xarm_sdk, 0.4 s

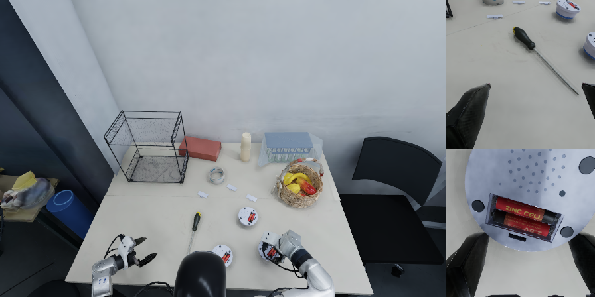R 251 -250 32, 6 13 -99, 88 -48 -1, 69. L 240 256 119, 63 -67 -39, -68 -72 13, 82. Camera -83 -61 1000, 69 4 -72, 3 -100 -3
right.set_servo_cartesian([250.9, -249.6, 32.2, -179.3, -8.3, 61.5])
right.set_gripper_position(713)
left.set_servo_cartesian([240.5, 255.6, 118.7, 161.5, -65.7, -26.5])
left.set_gripper_position(850)

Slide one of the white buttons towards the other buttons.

right.set_servo_cartesian([246.0, -258.0, 62.9, -179.5, -9.1, 61.7])
right.set_gripper_position(700)
left.set_servo_cartesian([240.5, 255.6, 118.8, 161.5, -65.7, -26.5])
